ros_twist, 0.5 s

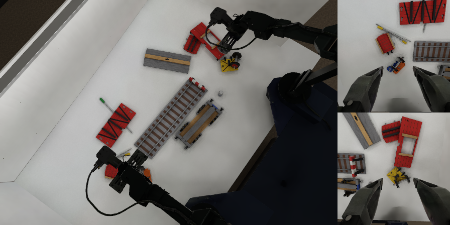R 305 -299 164, 16 2 -99, -1 -100 -2, 69. L 314 311 167, 18 0 -98, -1 -100 0, 69. Camera 177 251 1280, 13 -17 -98, -80 -60 0

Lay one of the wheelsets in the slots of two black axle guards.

right_twist: {linear: {x: 0.000, y: 0.000, z: 0.000}, angular: {x: -0.01, y: 0.00, z: -0.01}}
right_gripper: {position: 0.069}
left_twist: {linear: {x: 0.000, y: 0.002, z: 0.000}, angular: {x: 0.01, y: 0.01, z: 0.01}}
left_gripper: {position: 0.069}
